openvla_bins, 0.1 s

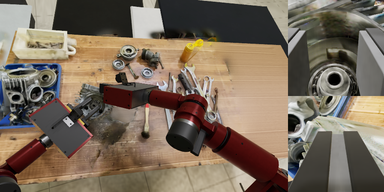R -120 -23 550, -86 -16 48, 50 -13 86, 0. L -163 32 556, 59 -55 59, 69 72 -1, 25. Camera 646, 17 -44 -88

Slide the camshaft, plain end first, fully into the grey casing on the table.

128 128 128 128 128 128 0 128 128 128 128 128 128 0
